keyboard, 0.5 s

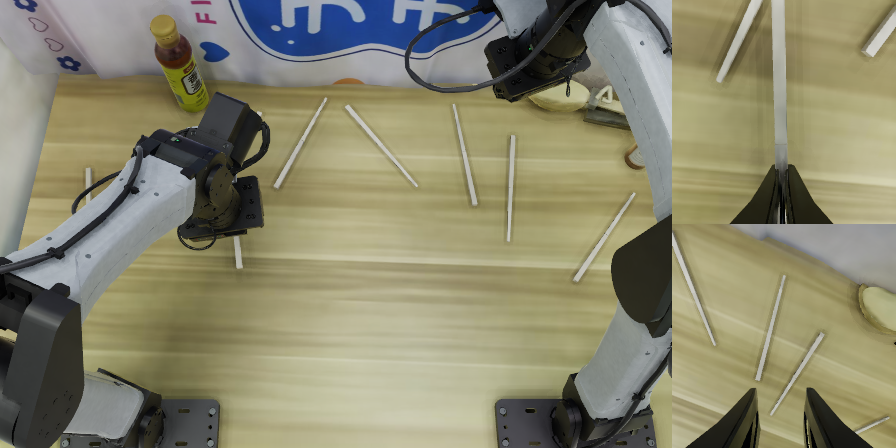R 212 666 412, -9 98 18, 92 2 39, 28. L -140 801 281, 4 99 11, 99 -6 14, 5. Camera 854, 0 94 33, 100 0 0

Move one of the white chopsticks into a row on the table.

R> a96 f87 w15 k5 q10 l3 x1 L> d90 r1 s105 k2 e8 j1 x5
